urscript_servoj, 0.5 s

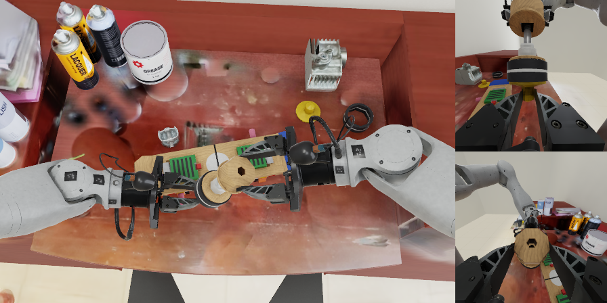R joints -129 39 114 -112 95 -19 49, 347 -19 274, -5 95 -31, 100 6 0, 56. L joints 156 33 -115 -107 -81 -36 -38, 341 51 147, 5 -98 -21, -100 -6 1, 22. Camera 103 -12 972, 38 2 -93, 6 -100 0
servoj([-2.2574, 0.6856, 1.9858, -1.9585, 1.6623, -0.3377, 0.8590]) # right
rq_move(82) # right
servoj([2.7277, 0.5678, -2.0128, -1.8753, -1.4070, -0.6319, -0.6643]) # left
rq_move(187) # left

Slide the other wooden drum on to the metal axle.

servoj([-2.2744, 0.6957, 1.9887, -1.9597, 1.6551, -0.3490, 0.8442]) # right
rq_move(209) # right
rq_move(255) # left
